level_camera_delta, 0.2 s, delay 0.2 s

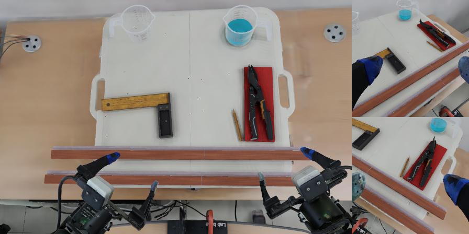R 170 683 91, -39 44 80, 87 -10 48, 93. L -129 651 76, 57 30 76, 81 -5 -59, 93. Camera 887, -7 96 27, 100 7 0

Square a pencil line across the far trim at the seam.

R482527524493508500444 L507523524490490504465
